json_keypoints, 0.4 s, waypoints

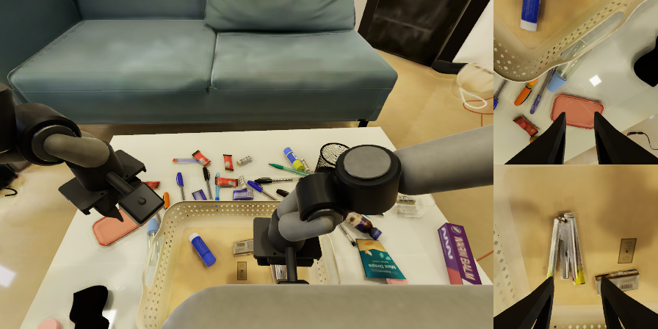R 247 -1 79, 0 3 -100, 1 100 3, 40. L 299 269 159, -1 -1 -100, -82 57 1, 24. Base. Camera 65 61 521, 69 -1 -72, 0 -100 1
{"right": {"points": [247.1, -4.0, 198.8, 247.1, -31.0, 78.0, 247.8, 29.3, 79.6]}, "left": {"points": [300.3, 269.5, 279.1, 281.0, 281.3, 159.2, 317.0, 256.5, 158.9]}, "base": [0.0, 0.0, 0.000]}

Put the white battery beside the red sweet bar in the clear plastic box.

{"right": {"points": [377.6, 20.0, 221.8, 390.0, 0.7, 101.0, 388.7, 53.9, 104.1]}, "left": {"points": [300.4, 269.5, 279.1, 280.9, 281.5, 159.2, 317.5, 256.3, 159.0]}}
